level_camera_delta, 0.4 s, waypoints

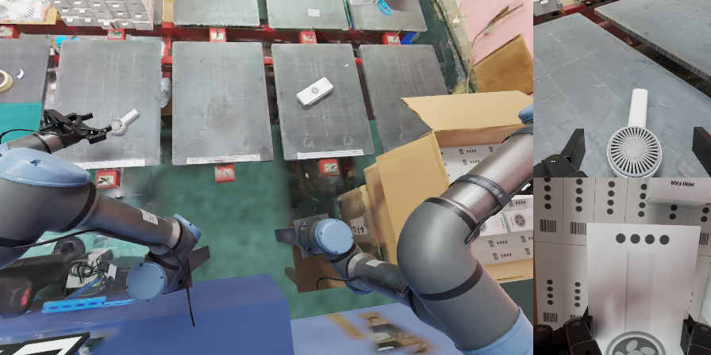R 781 613 171, 0 100 0, 17 0 -99, 63. L -559 886 430, 45 55 70, 84 0 -54, 88. Camera 986, 11 97 24, 99 -11 0

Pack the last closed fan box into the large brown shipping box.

R517585459500506500459 L500500500
